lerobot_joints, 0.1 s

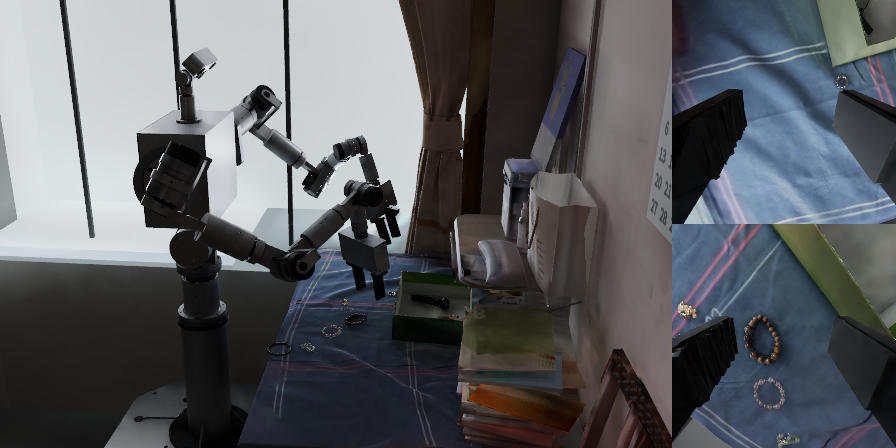R joints 156 -98 -101 -63 23 106 1, 421 -42 103, 15 13 -98, 70 -71 1, 68. L joints 43 76 -58 -101 -36 100 -44, 465 250 143, 32 -13 -94, -35 -94 1, 64. Camera 512 -1773 921, -10 93 -34, 99 11 0
{"right_j1.pos": 156.1, "right_j2.pos": -98.3, "right_j3.pos": -101.3, "right_j4.pos": -62.6, "right_j5.pos": 22.8, "right_j6.pos": 105.7, "right_j7.pos": 0.7, "right_grip.pos": 94, "left_j1.pos": 43.1, "left_j2.pos": 76.2, "left_j3.pos": -58.2, "left_j4.pos": -100.6, "left_j5.pos": -35.8, "left_j6.pos": 100.3, "left_j7.pos": -44.5, "left_grip.pos": 88}

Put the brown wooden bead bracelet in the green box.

{"right_j1.pos": 152.9, "right_j2.pos": -100.6, "right_j3.pos": -103.9, "right_j4.pos": -61.1, "right_j5.pos": 22.6, "right_j6.pos": 104.1, "right_j7.pos": -0.3, "right_grip.pos": 93, "left_j1.pos": 43.1, "left_j2.pos": 76.2, "left_j3.pos": -58.2, "left_j4.pos": -100.6, "left_j5.pos": -35.8, "left_j6.pos": 100.3, "left_j7.pos": -44.5, "left_grip.pos": 89}
